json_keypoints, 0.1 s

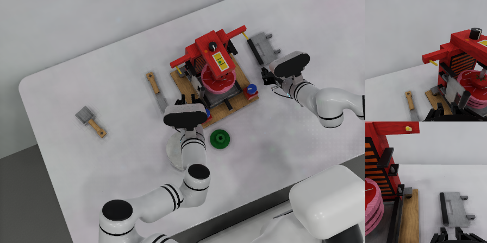R 447 -182 44, 64 -1 -77, -2 -100 0, 21. L 448 82 133, 70 -30 -65, -39 -92 0, 20. Camera 124 261 1420, 21 -10 -97, -44 -90 0
{"right": {"points": [369.8, -180.2, 136.5, 447.0, -161.4, 44.3, 446.1, -202.1, 44.3]}, "left": {"points": [363.4, 117.6, 211.0, 440.1, 63.7, 133.5, 455.5, 100.2, 133.5]}}

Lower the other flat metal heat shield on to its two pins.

{"right": {"points": [369.7, -180.4, 136.5, 446.9, -161.8, 44.3, 446.0, -201.7, 44.2]}, "left": {"points": [363.5, 123.0, 213.9, 440.7, 69.4, 136.6, 456.1, 106.6, 136.7]}}
